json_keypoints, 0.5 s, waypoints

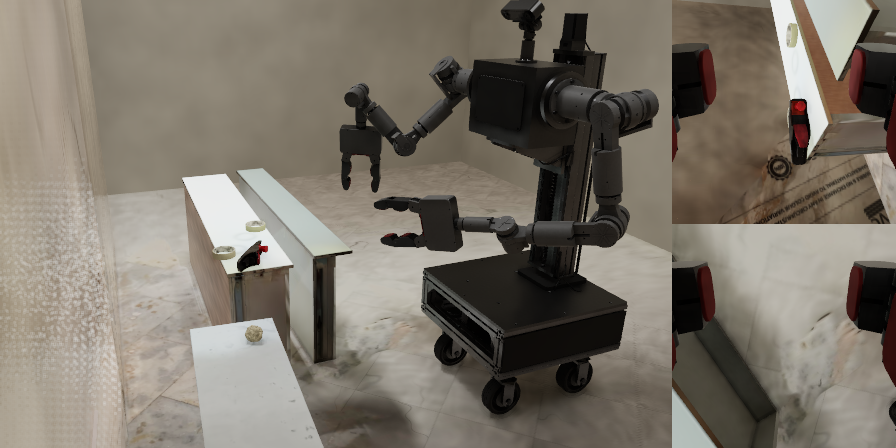R 319 -724 615, -12 -22 -97, -84 54 -3, 106. L 489 -150 664, 46 -86 -20, -12 17 -98, 106. Base. Camera 1355 1577 1357, -35 -87 -34, -93 37 0
{"right": {"points": [332.7, -697.4, 730.8, 371.7, -758.6, 616.3, 265.9, -690.1, 613.0]}, "left": {"points": [433.3, -46.5, 688.8, 481.6, -139.3, 602.7, 496.3, -160.6, 726.0]}, "base": [0.0, 0.0, 0.000]}

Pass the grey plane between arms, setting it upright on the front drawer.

{"right": {"points": [332.5, -697.2, 730.8, 371.7, -758.5, 616.4, 265.9, -690.2, 612.9]}, "left": {"points": [433.2, -46.6, 688.9, 481.5, -139.4, 602.8, 496.2, -160.6, 726.1]}, "base": [24.1, 8.2, 0.012]}
